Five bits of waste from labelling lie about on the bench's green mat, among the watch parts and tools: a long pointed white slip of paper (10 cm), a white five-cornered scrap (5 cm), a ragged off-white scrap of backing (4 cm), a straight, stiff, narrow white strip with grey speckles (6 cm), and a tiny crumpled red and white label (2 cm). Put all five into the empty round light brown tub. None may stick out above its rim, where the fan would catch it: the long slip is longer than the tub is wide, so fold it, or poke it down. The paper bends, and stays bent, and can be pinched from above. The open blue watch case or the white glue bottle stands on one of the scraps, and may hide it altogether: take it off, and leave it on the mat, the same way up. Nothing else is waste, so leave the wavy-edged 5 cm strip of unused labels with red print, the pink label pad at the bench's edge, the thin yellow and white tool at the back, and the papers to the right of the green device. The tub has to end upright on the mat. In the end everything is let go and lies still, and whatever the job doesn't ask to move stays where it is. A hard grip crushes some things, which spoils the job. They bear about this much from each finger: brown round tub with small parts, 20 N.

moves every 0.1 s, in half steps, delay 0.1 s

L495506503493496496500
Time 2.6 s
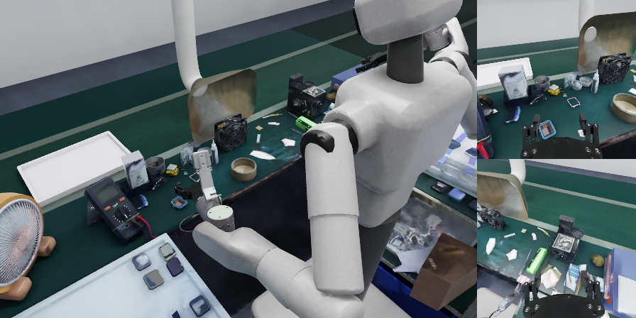C539 R614642565429558539548500588071e684648478 L467679446461527588592502540070e543644330

L493512504484492490500
L489512512473488485500
L484516515466486481500
L481512518462484480488
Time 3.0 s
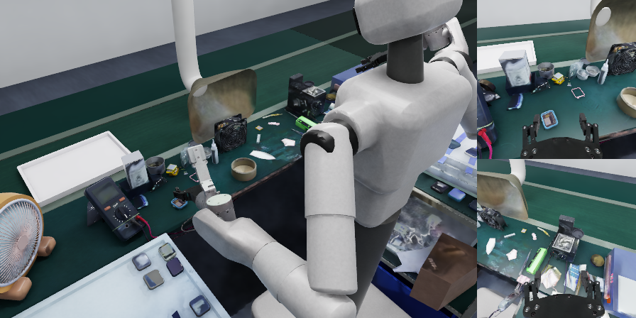C539 R614642565429558539548500588071e684648478 L464685446458549576587499549070e537647333

L481514520460482478488
L479512526463484476490
L474510529467484475500
L470510528471484476500e390516584
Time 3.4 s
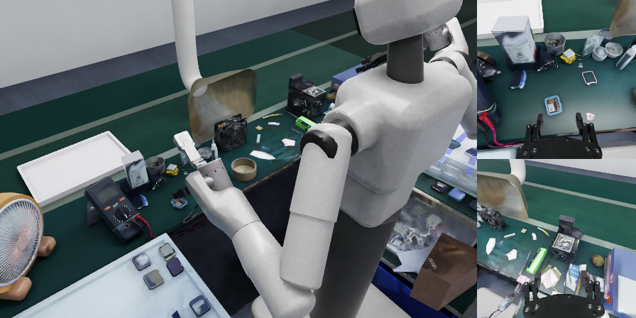C539 R614642565429558539548500588071e684648478 L461691448462577551580499561058e523654345

L473512526471484476500e369470562
L470524511465484475500e371456563
L469528507460482471500e373446571
L467530506460482471500e380436575
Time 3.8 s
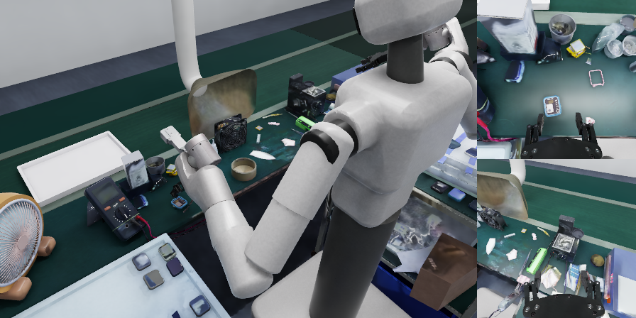C539 R614642565429558539548500588071e684648478 L459696452472590535573496568057e504652358

L466528504463482474500e384414568
L467528502478490490500
L471530501491496502500
L495524503e494492500
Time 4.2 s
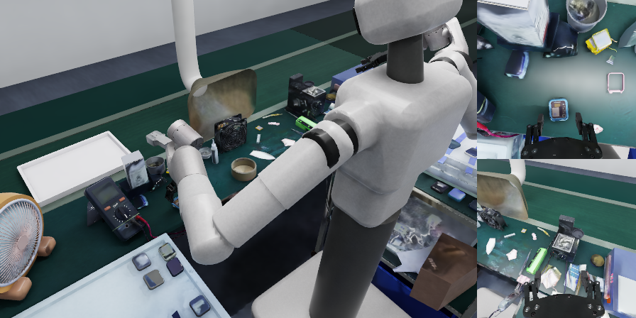C539 R614642565429558539548500588071e684648478 L453702452480596517567501574057e490643367

L503510503e493486496
L497498497
hold
hold
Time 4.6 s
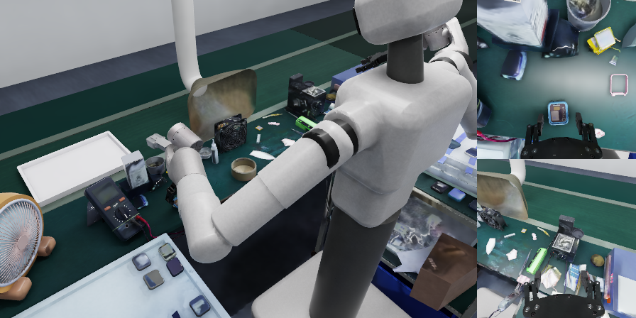C539 R614642565429558539548500588071e684648478 L454703453481597517567500574057e489643367

hold
L496512501502496500500
L491524504502492500500
L498532501500494498500e493492502
L501532502e488482499
L497518497498500501471
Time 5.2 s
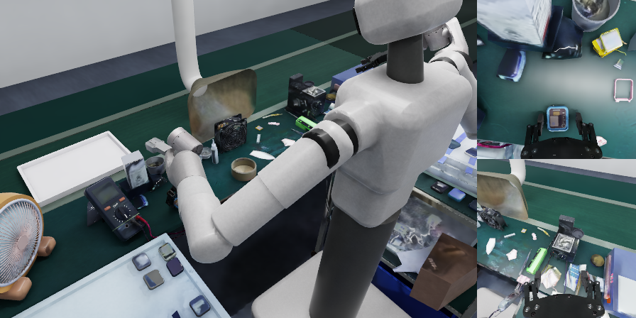C539 R614642565429558539548500588071e684648478 L453708453480596517565499576057e489642368

L499506498500498500471
L498500500500498500481
L498500500500500500493
L498500500500500500493
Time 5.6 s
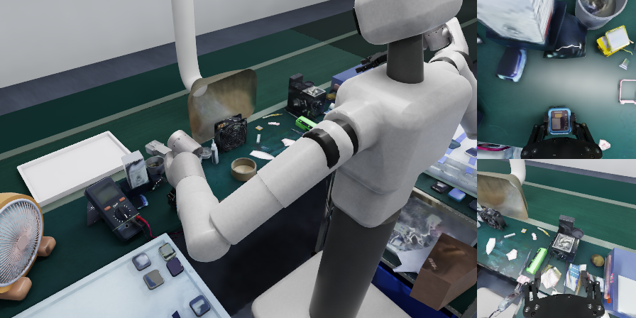C539 R614642565429558539548500588071e684648478 L453709453480597517564500577037e488641368

L500500500500500500493
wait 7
L500482502
L501464504
L504462532
L509472554e477486542
L522488576e477490560
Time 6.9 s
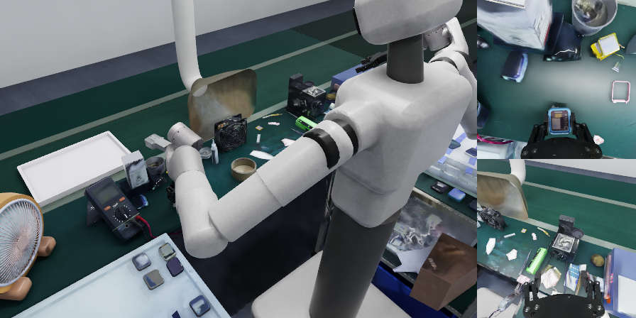C539 R614642565429558539548500588071e684648478 L455704458481597516564500577037e487641372

L517494579
L515510564
L513524547
L507532522e491488520
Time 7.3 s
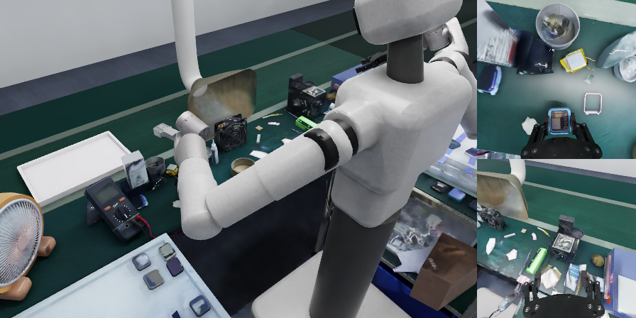C539 R614642565429558539548500588071e684648478 L457705470479596517564500577037e484641381

L506534510e487480509
L493518496
L497506497
L498500500500500500514
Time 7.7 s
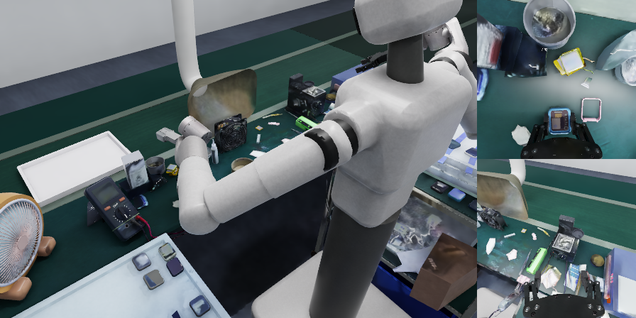C539 R614642565429558539548500588071e684648478 L458709471480597517564500577037e484640383

L498500500500500500514
L498500500500500500511
hold
hold
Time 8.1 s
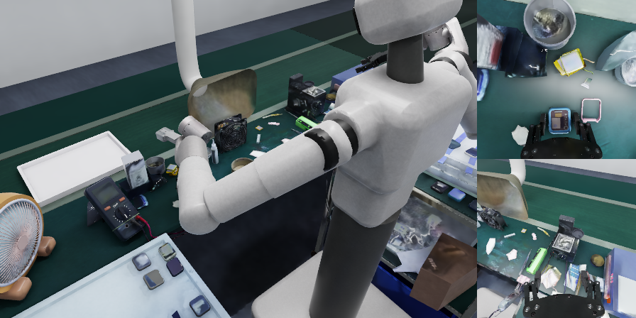C539 R614642565429558539548500588071e684648478 L458709471480597517564500577049e483640383

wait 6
L505482497
L510464494500502500500
L528468488493522494493
L544482480488540491493e479458493
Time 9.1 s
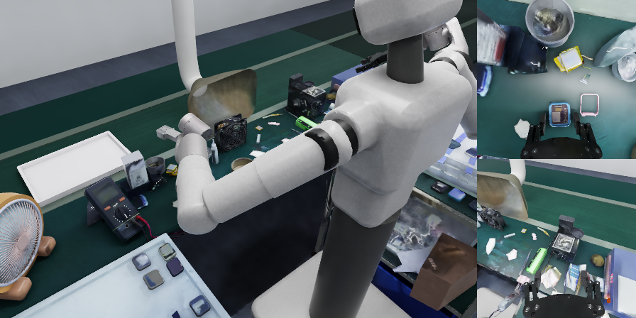C539 R614642565429558539548500588071e684648478 L461705469484597516569500573048e482637382

L554494472484548490495e479456495
L555496468482552489500
L554498472482550489500
L551500476484548492500
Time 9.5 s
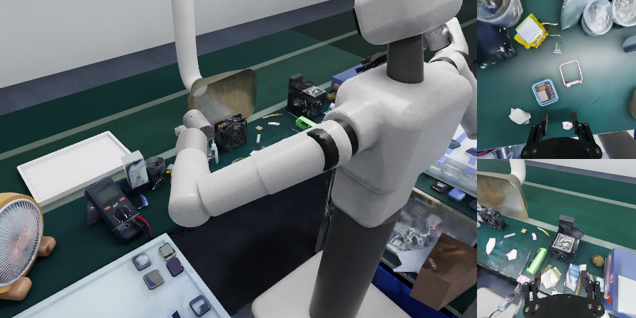C539 R614642565429558539548500588071e684648478 L472705463497600507590500544044e479629382

L539500483487536495500e469414525
L517496482490526500500
L501494494495512503500
L500496498
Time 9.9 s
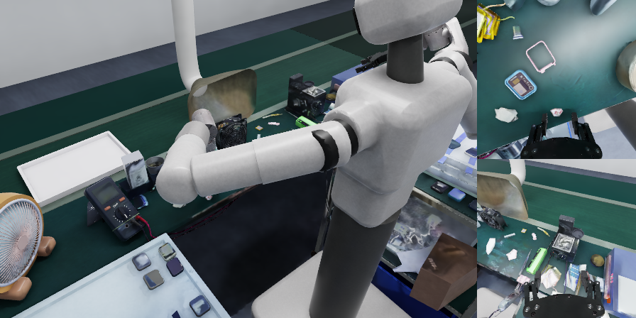C539 R614642565429558539548500588071e684648478 L478705460500600500596500527044e475620385

hold
L503498503
hold
hold
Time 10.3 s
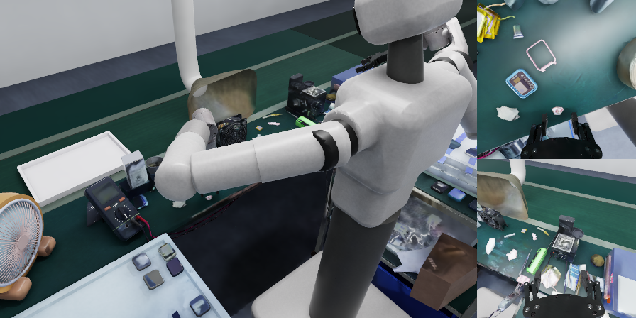C539 R614642565429558539548500588071e684648478 L478705460500600500596500527044e475618386

hold
hold
hold
L498506500
L497512497
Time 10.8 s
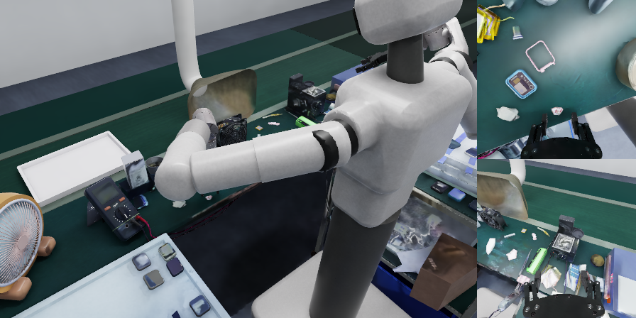C539 R614642565429558539548500588071e684648478 L478705460499600500597501526044e475618386

L497516497
L497510497e496482507
L499510498e496478509
L494510499
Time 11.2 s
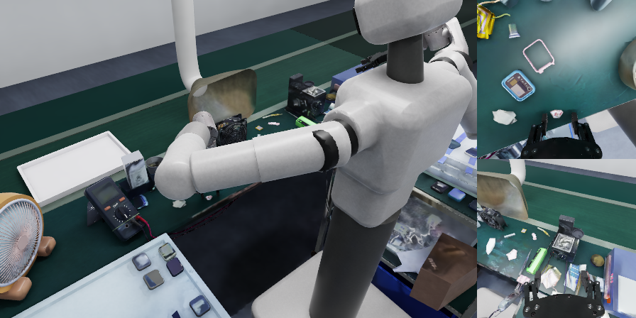C539 R614642565429558539548500588071e684648478 L478708460500600500597500526044e475618386

L498514500
L500514500
L498516500e497486512
L498516500e497482514
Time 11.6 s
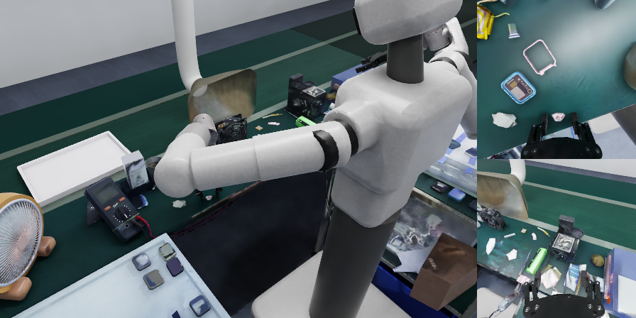C539 R614642565429558539548500588071e684648478 L478711460500600500597500526043e474617387

L494514499
L500500500
L500500500500500500500
hold
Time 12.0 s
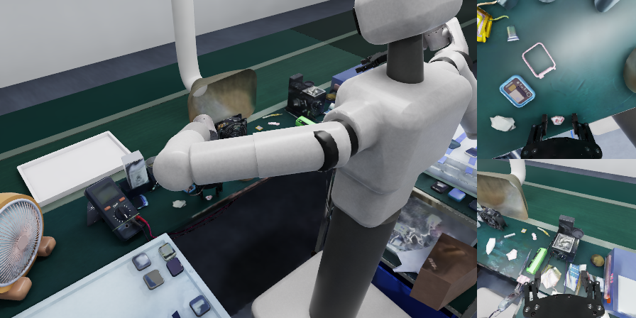C539 R614642565429558539548500588071e684648478 L478711461500600501597500526043e474615389

hold
L500502498500500500467
L500502498500500500467
L499502498500500500477
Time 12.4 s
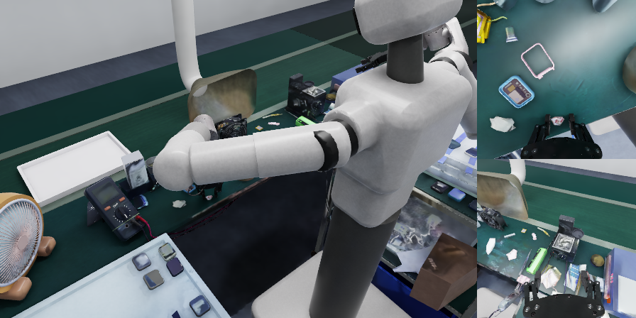C539 R614642565429558539548500588071e684648478 L478711461500600501597500525020e474615389

L498500500500500500491
L500500500500500500491
L500500500500500500491
L500476500
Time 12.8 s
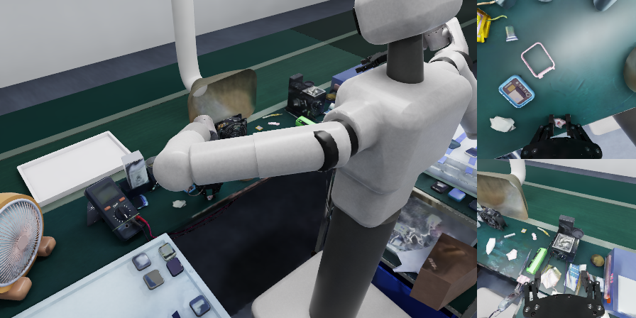C539 R614642565429558539548500588071e684648478 L478711461500600501597500525020e474614388

L500452500
L495460503
L495484503
hold
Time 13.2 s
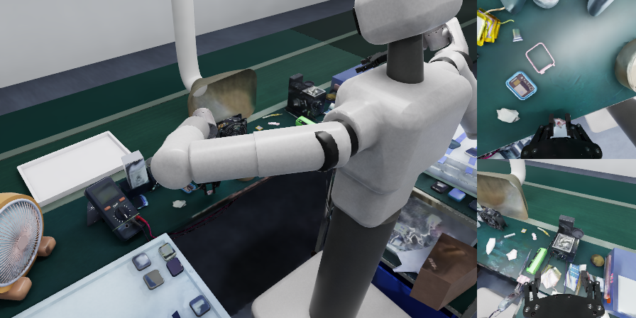C539 R614642565429558539548500588071e684648478 L478705461500600501597500526020e474612388

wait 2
L506496508500510500490
L513492516500520500490
L529484532500536498490
L539480541500546498490e498440559
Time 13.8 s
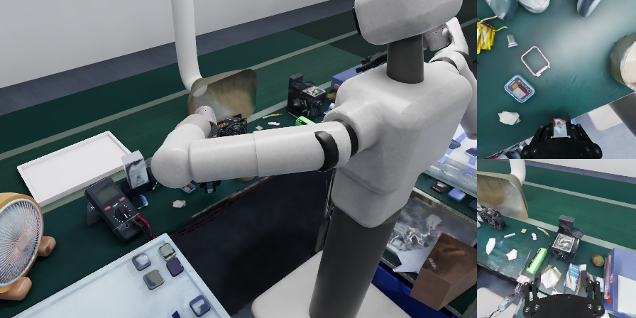C539 R614642565429558539548500588071e684648478 L481704463501600501599499512020e474610391

L538474545500554502490
L536474546499556504490
L544478548500556502490
L547482551500558500490
